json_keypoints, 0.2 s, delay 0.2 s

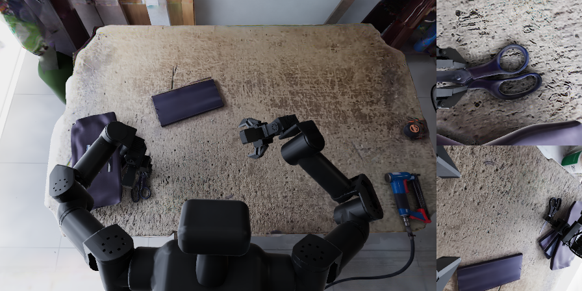R 448 -88 236, 6 56 -83, 90 34 28, 107. L 369 325 21, -14 2 -99, 14 99 0, 27. Camera 20 -13 1244, 37 2 -93, 5 -100 0
{"right": {"points": [441.3, -155.0, 335.1, 391.2, -109.4, 217.6, 504.8, -67.0, 253.6]}, "left": {"points": [386.2, 322.3, 139.9, 372.2, 348.5, 21.3, 365.9, 301.9, 21.0]}}

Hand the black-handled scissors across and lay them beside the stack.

{"right": {"points": [441.8, -154.9, 334.9, 391.6, -109.4, 217.5, 504.7, -67.0, 253.2]}, "left": {"points": [385.4, 322.7, 139.4, 372.9, 361.0, 20.8, 363.3, 290.0, 20.6]}}
